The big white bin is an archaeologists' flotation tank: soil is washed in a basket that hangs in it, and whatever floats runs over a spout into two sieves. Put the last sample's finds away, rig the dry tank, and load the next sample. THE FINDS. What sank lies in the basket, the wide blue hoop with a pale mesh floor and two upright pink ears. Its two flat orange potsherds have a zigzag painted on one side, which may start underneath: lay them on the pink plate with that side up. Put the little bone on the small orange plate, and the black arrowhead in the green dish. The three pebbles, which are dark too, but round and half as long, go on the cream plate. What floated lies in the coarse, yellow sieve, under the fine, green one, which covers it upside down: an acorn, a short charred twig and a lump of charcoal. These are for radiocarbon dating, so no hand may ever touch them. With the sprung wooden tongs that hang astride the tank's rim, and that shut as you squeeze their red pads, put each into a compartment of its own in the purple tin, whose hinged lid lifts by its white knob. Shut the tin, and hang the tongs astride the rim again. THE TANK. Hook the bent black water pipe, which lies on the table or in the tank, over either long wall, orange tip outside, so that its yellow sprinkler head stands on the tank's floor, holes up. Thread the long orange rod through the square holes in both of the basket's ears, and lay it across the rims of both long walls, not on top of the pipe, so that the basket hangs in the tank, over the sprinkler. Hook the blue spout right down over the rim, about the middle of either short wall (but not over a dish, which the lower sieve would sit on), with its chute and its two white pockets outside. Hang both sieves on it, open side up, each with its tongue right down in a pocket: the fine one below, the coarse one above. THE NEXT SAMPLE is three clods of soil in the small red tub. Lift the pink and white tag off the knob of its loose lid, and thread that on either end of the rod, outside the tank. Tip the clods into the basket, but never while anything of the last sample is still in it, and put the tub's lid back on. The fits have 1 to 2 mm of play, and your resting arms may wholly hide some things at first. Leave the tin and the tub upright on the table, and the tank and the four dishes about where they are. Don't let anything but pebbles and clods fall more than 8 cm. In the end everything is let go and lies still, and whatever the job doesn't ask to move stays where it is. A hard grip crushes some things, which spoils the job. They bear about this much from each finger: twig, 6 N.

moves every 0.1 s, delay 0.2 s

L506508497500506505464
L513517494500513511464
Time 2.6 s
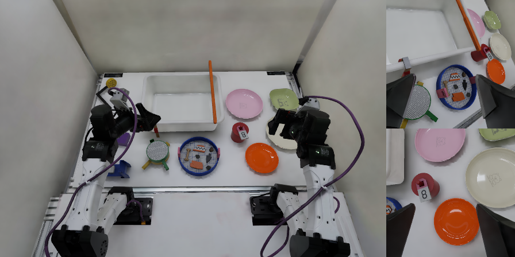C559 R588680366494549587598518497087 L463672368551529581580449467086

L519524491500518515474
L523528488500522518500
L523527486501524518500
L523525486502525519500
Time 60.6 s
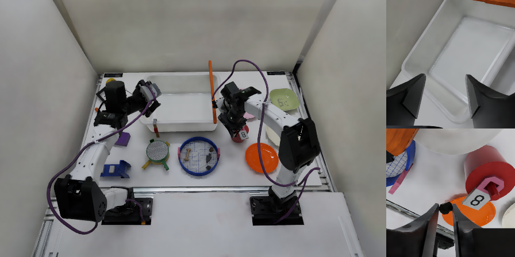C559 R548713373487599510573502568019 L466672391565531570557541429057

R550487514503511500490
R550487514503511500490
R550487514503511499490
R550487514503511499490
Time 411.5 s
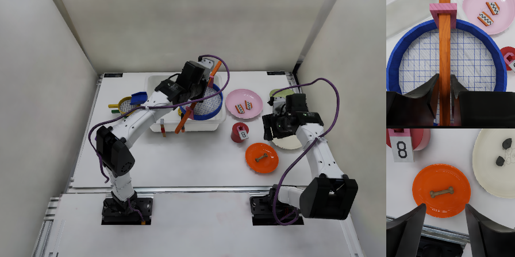C559 R584704366484588545596502529056 L511675399535561572590499457014

R477507516502502501500 L485511547502478500490
R478507515503502501500 L484514547502477500490
R482505514503503500500 L486511541502480500490
R482505514503503500500 L486515538502481500490
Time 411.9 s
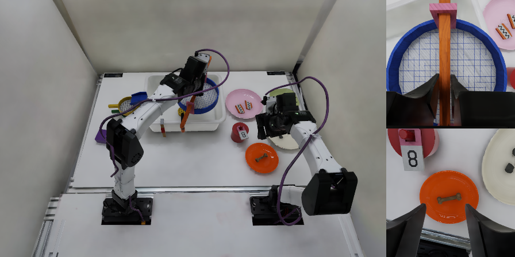C559 R578706369484588545596503529056 L507679410521562575596500473014

R481505514503503500500 L486517534502482500490
R481505513503502501500 L487517532502483500490
R482505512503502501500 L488518530502484500490
R481506512503502501500 L490519526503486500490
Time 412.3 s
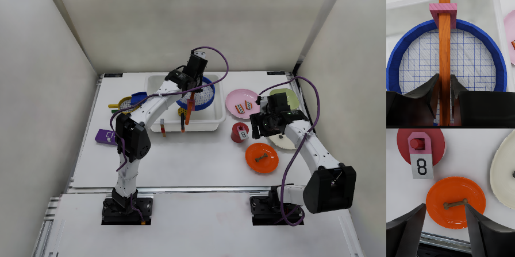C559 R573708370484588545596502529056 L503686418509565576599501488014

R480506512503502500500 L491519522503488500490
R483505510 L493512518504491500490
R486504510502502500500 L495513516505493500490
R488503509503502501500 L495517514505494500490
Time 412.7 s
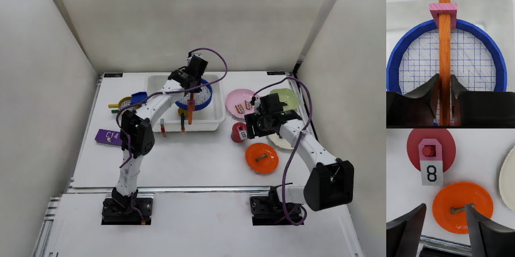C559 R569710371484588545596502529056 L501692422501567575600501497014

R488503509502502501500 L496519513504495500490
R489502508503501501500 L496512512505495500490
R490502508 L497503514507495499490
R491501507 L498501515507496499490
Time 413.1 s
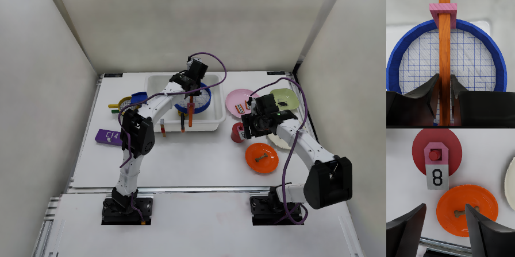C559 R566711372485588545596502528056 L500698422499568573600502499014

R490501507 L497503513507496499490
R490502507 L497502512507496499490
R490503507 L496504512506496500490
R491502507 L496498512507496499490
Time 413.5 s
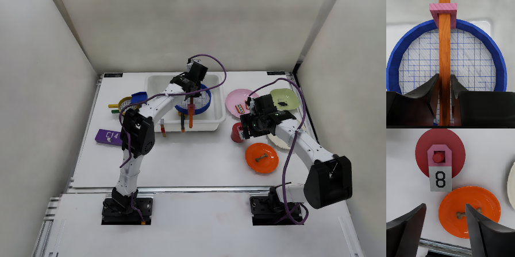C559 R565711372485588546596503528056 L500701423499568573600502500014

R492502506 L497492513508496499490
R494501506 L497492512507496499490
R494500506 L496490512507496499490
R494500506 L496489512507496499490
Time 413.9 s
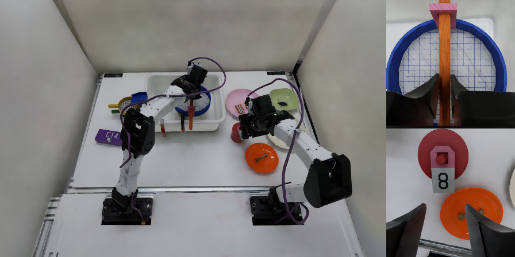C559 R564712372485588546596503528056 L500704422499568573600502500014

R494500506 L496489512507496499490
R495500505 L496491510506496499490
R497500504 L497493507504497500490
R499499503 L498496504503498500490
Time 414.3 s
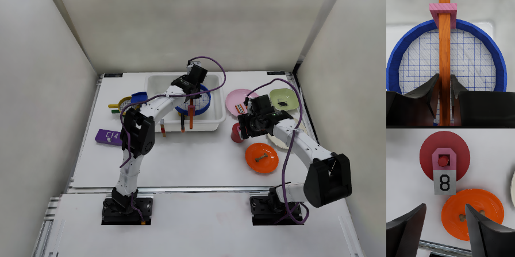C559 R563712373485587546596502528056 L500703424498566575600502501014

L500498501
hold
hold
L501500498
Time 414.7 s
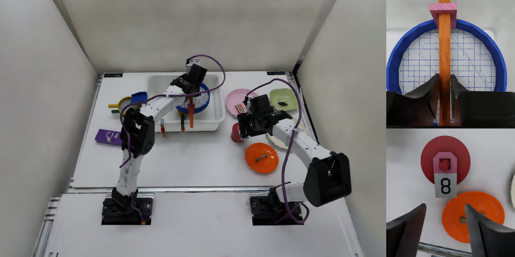C559 R562712373485587547596502527056 L499702426496563577600502504014

L501500498
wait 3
R499508502 L499503496499501499490
R498515503 L498507493
R498517503 L498507493498500499490
R498518503 L501503495
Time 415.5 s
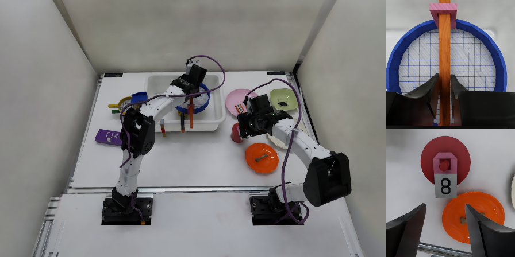C559 R562713374485587547596502527056 L499703425495564577600502504014

R498514505 L503499498500501497490
R498511506 L502500498
R499510505 L502500498
R499509504 L503500499
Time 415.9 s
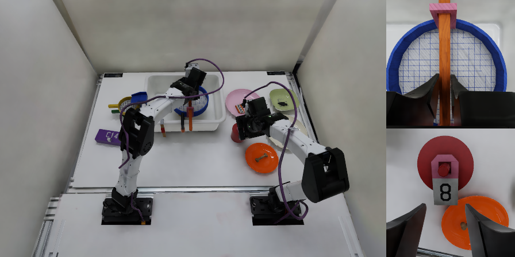C559 R562718374485587546596502527056 L497706423495565576600503505014

R499509503 L504500499501501497490
R499510503 L504501499501501497490
R499511502 L505501499501501497490
R499508502 L504500500
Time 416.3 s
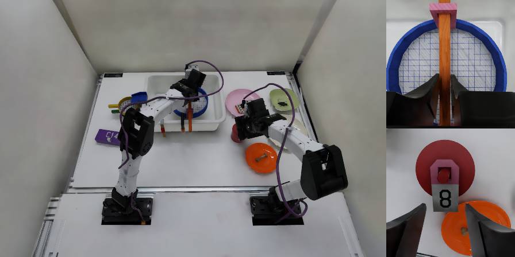C559 R561720375485587547596502527056 L497708423494565576600503505014

R500505501 L504499500
R500502501 L503499500
L503499500
R501502500 L503499500
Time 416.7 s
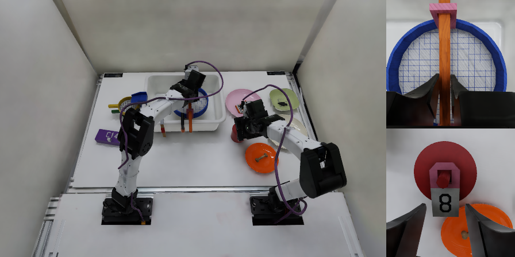C559 R561722376484587547596502528056 L497708423495565576600502505014

R501502499 L503499500
R501502499 L502499499
R501502499 L502499499
hold
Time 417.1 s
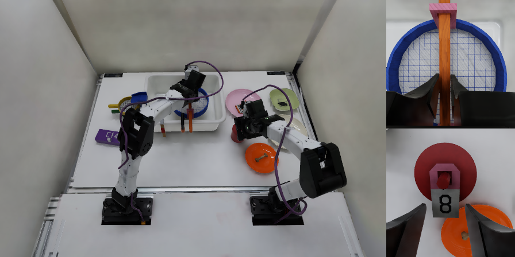C559 R561723376484587547596502528056 L498708423496565576600501505014

hold
hold
hold
hold
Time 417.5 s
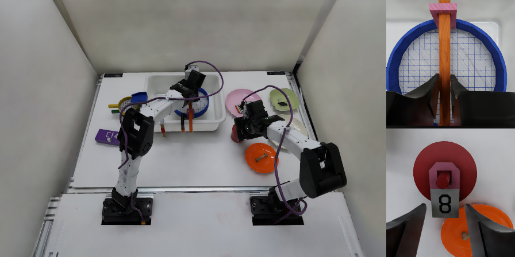C559 R561723376485587547596502527056 L498708423497565576600500504014

R500500500500500500460
R500500500500500499460
R500500500500500499460
R500500500500500500465
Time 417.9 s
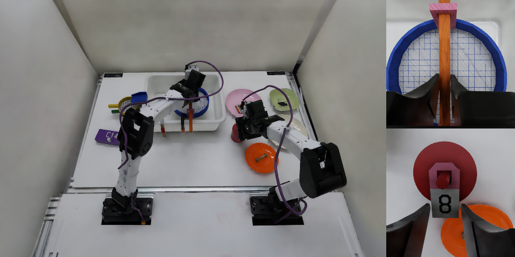C559 R561723376485587547596502527040 L498708423497565576600500504014

R499500500500499500465
R499500500500499500465
R499495500
R499491500
R499487500499500500490
R499482500
R499477500
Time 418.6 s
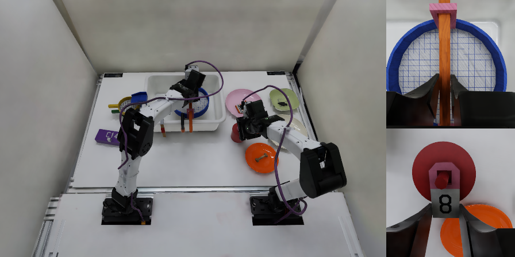C559 R561723376485587547596502527036 L498708423497565576600500504014

R499473502
R499471502
R499470501
R494468500504498500490
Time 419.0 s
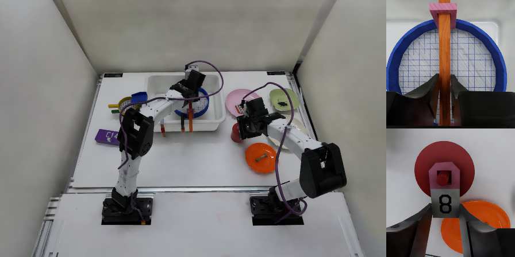C559 R561720376486588546596502527036 L498708423497565576600500504014

R489466498506497498490
R482464495511494494490
R478463494515492492490
R479467493518490490490
